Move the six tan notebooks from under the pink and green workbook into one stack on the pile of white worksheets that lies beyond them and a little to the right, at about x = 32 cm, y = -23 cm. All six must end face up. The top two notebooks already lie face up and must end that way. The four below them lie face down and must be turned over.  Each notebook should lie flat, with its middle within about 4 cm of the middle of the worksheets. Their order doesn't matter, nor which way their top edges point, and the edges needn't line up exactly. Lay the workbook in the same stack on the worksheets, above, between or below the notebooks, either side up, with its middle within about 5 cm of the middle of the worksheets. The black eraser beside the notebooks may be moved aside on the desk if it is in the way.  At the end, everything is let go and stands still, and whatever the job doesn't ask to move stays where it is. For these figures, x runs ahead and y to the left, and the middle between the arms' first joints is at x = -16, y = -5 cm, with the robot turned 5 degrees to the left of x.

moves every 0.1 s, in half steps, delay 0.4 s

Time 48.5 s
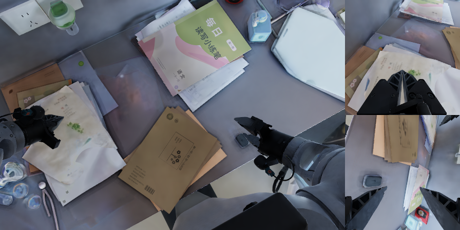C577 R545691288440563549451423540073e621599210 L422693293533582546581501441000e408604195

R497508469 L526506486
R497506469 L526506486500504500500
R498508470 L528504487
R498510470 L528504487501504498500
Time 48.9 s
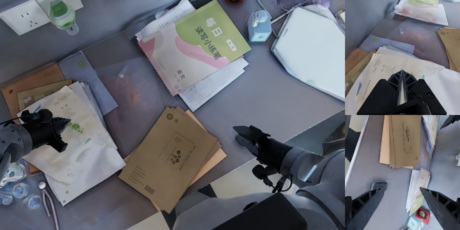C577 R544693281442564550451423542073e620597207 L428693291535582546579500439000e408604193

R498510470498502499500 L529504486
R497508469 L526506486498504499500
R497508469497502498500 L528506487498506499500
R499510468 L528504487
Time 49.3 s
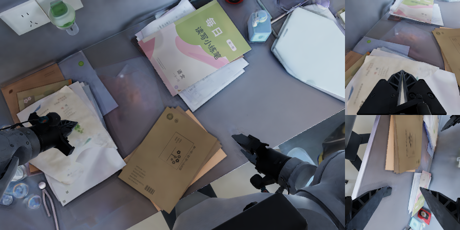C577 R544694276442564550451424542073e619595205 L434693289537581545578500437000e408603192

R497508469 L529504486500504500500
R498508470 L526506486
R498508477 L526506486500504500500
R499510483498502499500 L529504486499506497500
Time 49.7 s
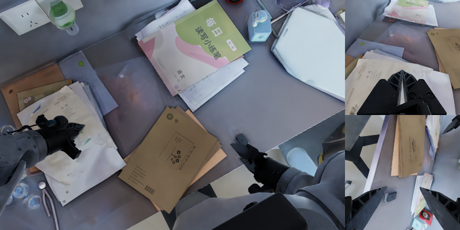C577 R543695271443566550450425543073e618594204 L438693287538581545576500435000e408603191

R498508484 L532504485
R497508486 L531504487500504500500
R499508487 L530506484500504500500
R499508487 L529504486501504498500
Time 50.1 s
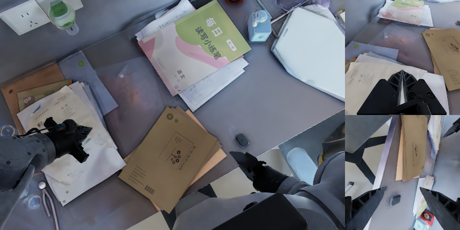C577 R543697266444566550450425544073e617593203 L444693285540581544574500433000e408603190

R498508489 L530504484499506497500
R497506493 L522504488
R497514498502502504500 L521504490
R497524501506502506500 L523504491500502500500
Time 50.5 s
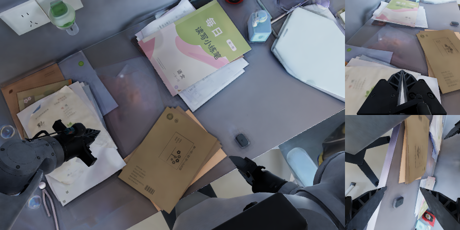C577 R543698263444567550450425544073e616593202 L450693283542580543572500430000e408603189

R498530499506502506500 L525504488500504500500
R497530501506500506500 L523504487
R497530501506500506500 L523504487500504500500
R496530502506500506500 L525504488
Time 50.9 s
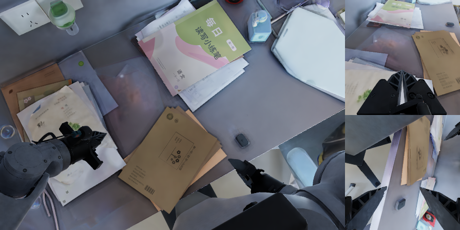C577 R542701262443565551452424543073e615595202 L453693282543580543571500429000e409603189

R496532502506500506500 L525504488498504499500
R496530502506500506500 L525504488
R497522501 L517504492500504500500
R496512502504500505500 L523504491
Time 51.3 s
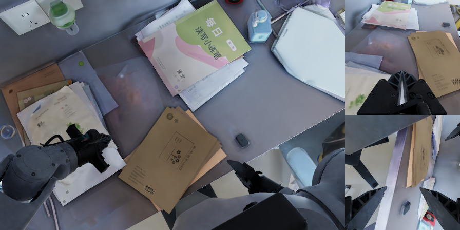C577 R542707262441560554455420540073e614602202 L458693280543580542569501428000e409604188

R494506506506500506500 L528504490501504498500
R497508505506502506500 L535506487
R494508506506502506500 L534506489499504497500
R495508504506500506500 L535504487499506497500
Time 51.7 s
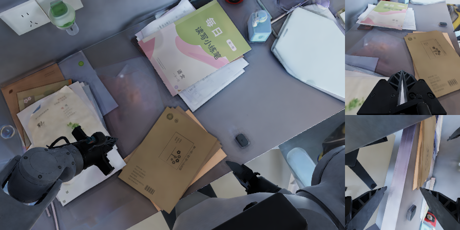C577 R542711262438556556458417537073e613607203 L462693278544580541567501426000e409604189

R496506507506500506500 L534504489
R497508505504500505500 L528504490500504500500
R494504506504500508500 L529504493
R493504507506500509500 L529506496
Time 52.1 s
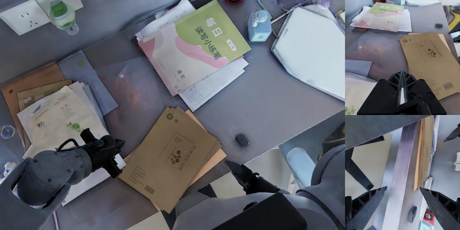C577 R541712263437551558462414534073e612610203 L467694277546579541565500424000e409605189

R493506507509500508500 L535506497
R493504507509500508500 L535508497499504497500
R493504507509500508500 L537506496
R493504507508500510500 L534508496
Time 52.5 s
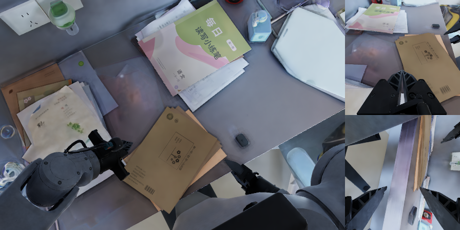C577 R540713264434545560467411530073e611614204 L473694276546579540564501424000e409607190

R494506506506500506500 L529506496
R496506507506500506500 L528506497
R493502507508500510500 L531508501
R493504507508500510500 L535508502
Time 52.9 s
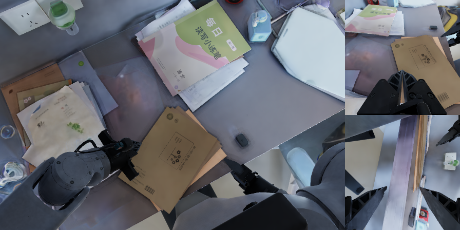C577 R539713265431538562472407525073e610617205 L478695276547579540564501423000e410609192

R492506509507500507500 L536508500
R493506510509500508500 L536508500
R492504509508500510500 L536508500
R494504506506500506500 L529506500
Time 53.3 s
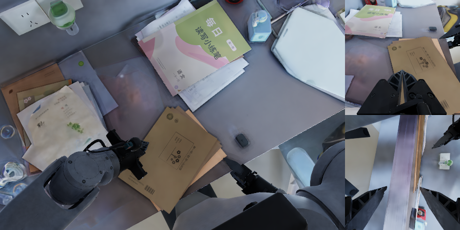C577 R539714266430531564477405521073e608622206 L483696277547579540563501423000e410612195

R494502506507500507500 L529506500
R493504507509500508500 L531508501
R492506509509500508500 L535510502
R492504509508500510500 L532510502
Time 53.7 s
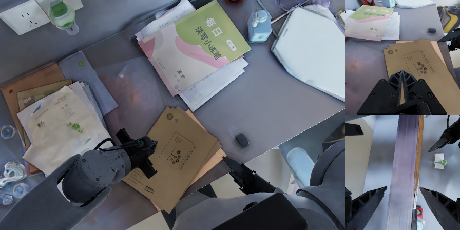C577 R538715268428524565483403516073e606626208 L489697278547579540563501423000e411615198

R493504507506500509500 L532510502
R492504509507500507500 L532510502
R493504507507500507500 L528508502
R494504506506500506500 L526508501
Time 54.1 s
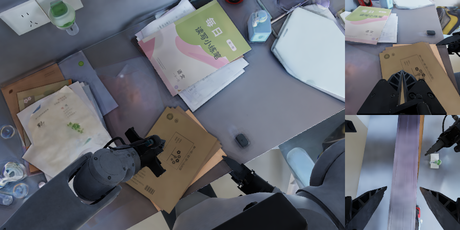C577 R537715269427514567490401509073e603631210 L495698279548578540563501423000e413619202

R494504506506500506500 L528510502
R494502506507498507500 L532510502
R494502506506498506500 L528510502
R495506504 L528508502
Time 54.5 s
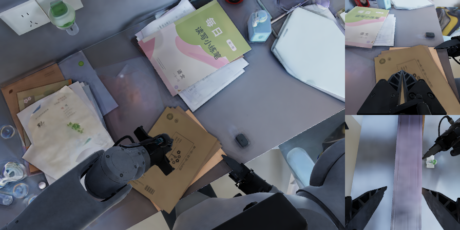C577 R536716270427509567494400506073e601635212 L499699280548578540563501423000e415623205

R496510502 L531510501
R497508501 L524508499
R497506501 L511504498
R497508501 L504504498
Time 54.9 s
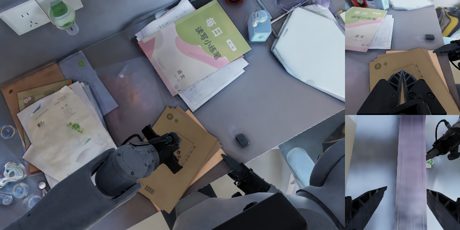C577 R536717271426504567497400502073e599638214 L505701281548579540563501423000e417626208

R498508499 L504504498
R501506496 L504504498
R507504486 L501504498
R516504477
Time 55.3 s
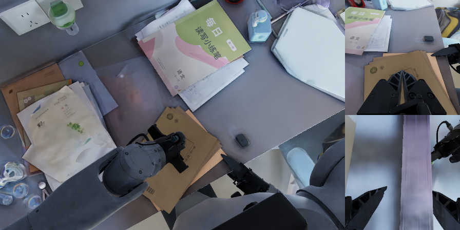C577 R535717271426503567498400502074e598639215 L507701282548578539563501422000e418628209

R521504473
R521506473
R521506473 L503500499
R517504478
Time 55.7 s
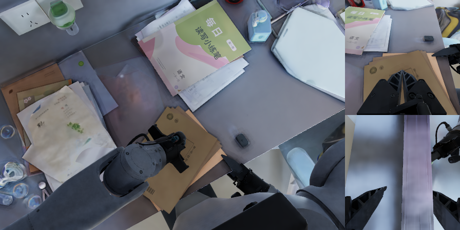C577 R537717269426502567498400501074e598639215 L507701281548579539563500422000e419628209

R515502481
R515502481
R514502483
R513502484
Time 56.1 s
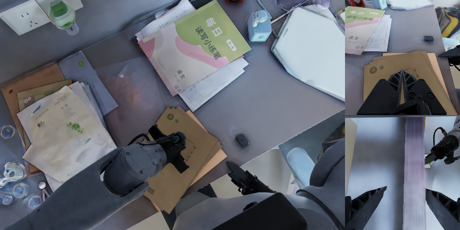C577 R540718264426503567498400502074e599638214 L508701281548578539563500422000e419628209

R512502486
R509502487
R509502487
R509502487
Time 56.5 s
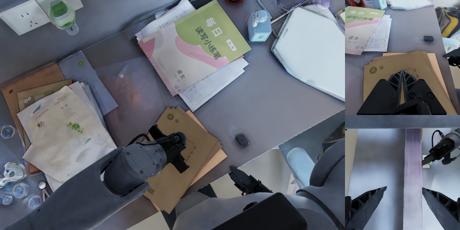C577 R542718262426503567498400502074e599638214 L508701281548579539563500422000e419628209

R509502489
R508502491
R507502490
R506500492
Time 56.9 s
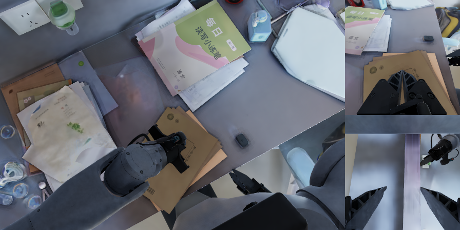C577 R544718260426503567498400502074e599638214 L508701281548579539563500422000e419628209

R504500493
R503500495
R502498497
R501496498 Le497494508
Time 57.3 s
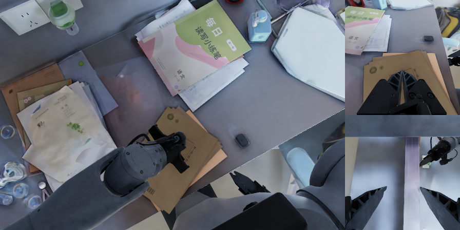C577 R545718258426503567498400502074e599638213 L508701281548579539563500422000e419628210

R501494498 Le497494508
R501494498
R501494498
R500496500 L502500501
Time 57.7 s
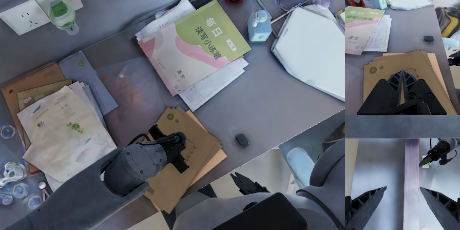C577 R546718258426503567498400502074e599637213 L508702281548579539563500423000e419628210

R502496501
R502494501
R501494498
R501494498
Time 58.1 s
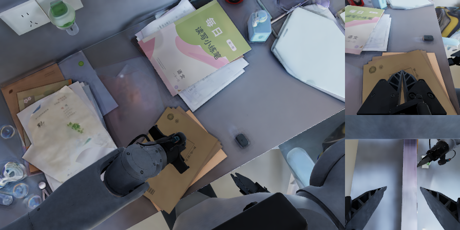C577 R546717257426503567498400502074e600636212 L508702281548579539563500422000e418627210

hold
hold
hold
hold
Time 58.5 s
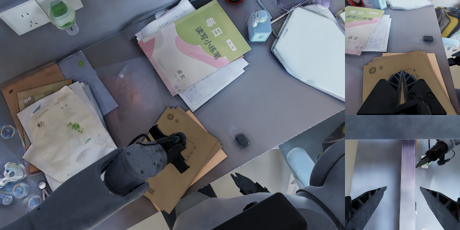C577 R545716257426503567498400502074e601635212 L508702281548579539563500422000e418627210

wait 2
R493502510
R485502519
R481500526
R479498527
R479498524
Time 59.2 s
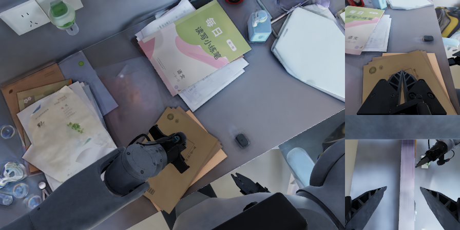C577 R545716258426504567497400503074e601635212 L508702281548579539563500422000e418627210

R481498521
R480498523
R479500524
R477498523
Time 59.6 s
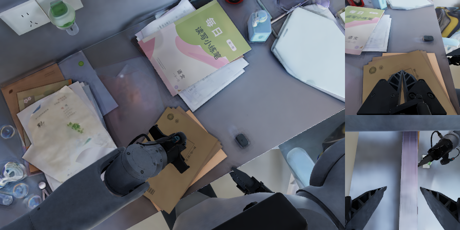C577 R542716262426504567497400502074e601636213 L508702281548579539563500422000e418627210

R478498522
R482498519
R483500518
R484500516
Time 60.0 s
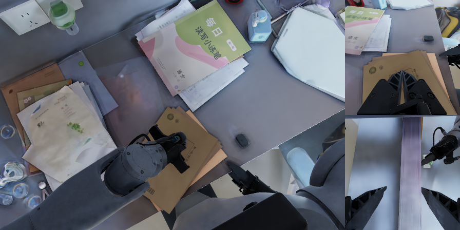C577 R538716267426504567497400502074e600637214 L508702281548579539563500422000e418627210

R491498511
R494504506
R496510502
R496512502
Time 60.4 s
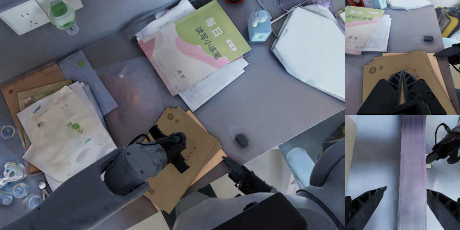C577 R536717270426504567497400502074e600638215 L508702281548579539563500422000e418627210

R497512501
R497512501
R499510497
R501510496
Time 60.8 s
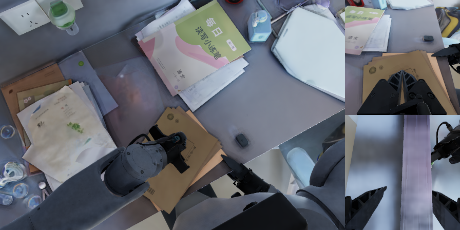C577 R535718270426502567498400501075e599639216 L508702281548579539563500422000e418627210

R503510492
R507510490
R508510488
R509510487
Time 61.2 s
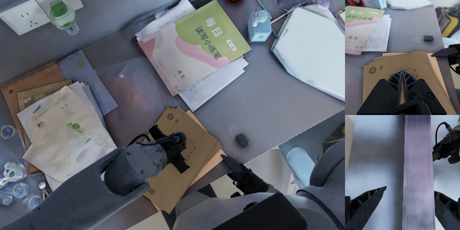C577 R535718271426502567499400501076e598640216 L508702281548579539563500422000e418627210

R509510487
R510510485
R511510483
R511510483
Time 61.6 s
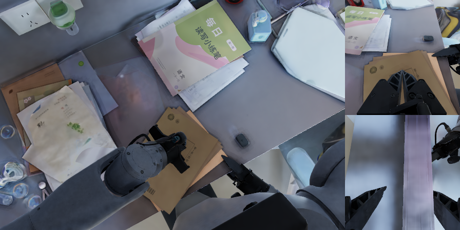C577 R536718270426501567499400500076e598640216 L508702281548579539563500422000e418627210

R511510483
R508510484
R506510487
R505510489
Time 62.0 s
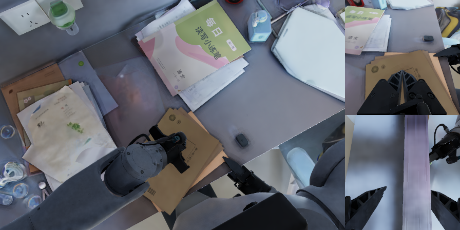C577 R537718269426501567499400500075e598640216 L508702281548579539563500422000e418627210

R505510489
R504510491
R504510491
R504510491
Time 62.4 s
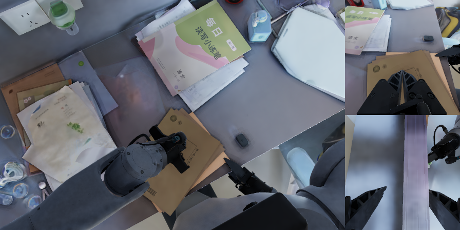C577 R538718268426501567499400500075e598640216 L508702281548579539563500422000e418627210

R504510491
R504510491
R512510482
R519510472
R523512469
R521512473
R519512474
R518510473
R517510475
R516512477
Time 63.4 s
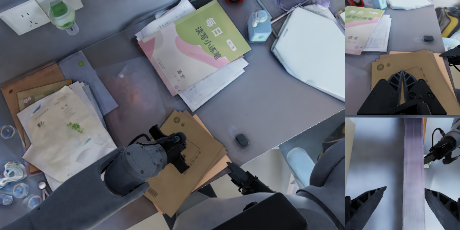C577 R541718264426500567500400500076e599639215 L508702281548579539563500422000e418627210

R514512478
R513512480
R511510483
R511512483
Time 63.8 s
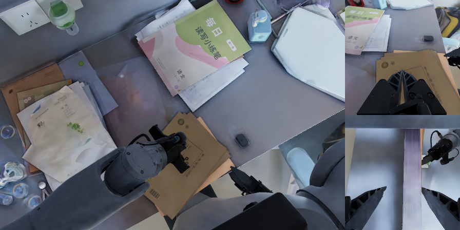C577 R543718261426501567499400500076e599639215 L508702281548579539563500422000e418627210

R512512482
R511512483
R511512483
R511512483
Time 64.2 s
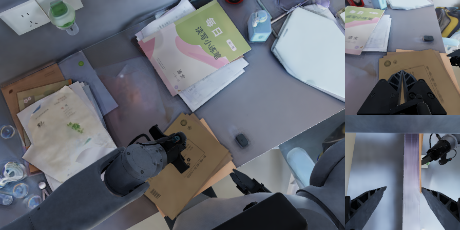C577 R544718260426501567499400500076e599639215 L508702281548579539563500422000e418627210

R511510483
R511512483495500497500
R512512482
R511512483
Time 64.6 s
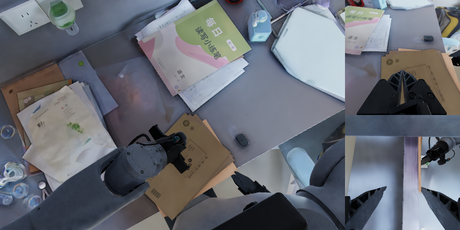C577 R545718258426500567500400500076e599639215 L508702281548579539563500422000e418627210

R511512483
R511510483
R510512485
R508510488
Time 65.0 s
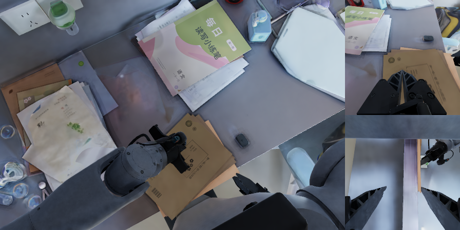C577 R546718257426500567500400500076e599639215 L508702281548579539563500422000e418627210

R504508493
R503508495
R502508494
R502508494
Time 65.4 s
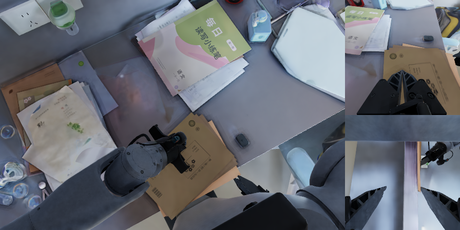C577 R548718255426501567499400501076e599639214 L508702281548579539563500422000e418627210

R503508495
R503508495
R503508495
R502502494
R502496494
R502488494
R503482495
R502484497
R506486502496490499486
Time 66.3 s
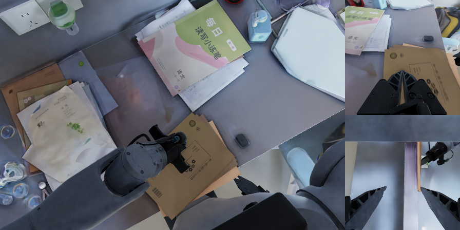C577 R548718255426503567498400502075e600637214 L508702281548579539563500422000e418627210

R508486506491480499486 L502500501
R509486504491478499493 L503500502
R509488501491480499486
R507488500493480500486 L502500501
